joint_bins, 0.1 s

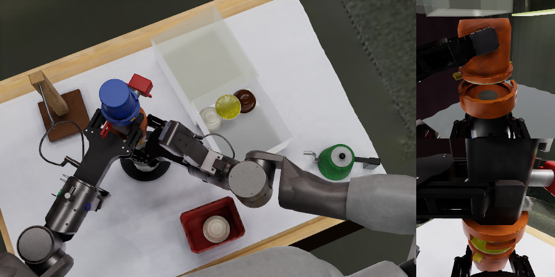R joints 13 34 -63 -93 29 -3 -15, 423 28 149, 73 63 -28, 65 -76 0, 52. L joints -53 52 105 -100 128 36 -14, 429 28 261, 65 -76 0, 76 65 1, 48. Camera 97 9 1214, 24 -10 -97, -39 -92 0

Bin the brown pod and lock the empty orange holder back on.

125 134 125 120 118 132 121 136 128 128 128 128 128 128 127 122
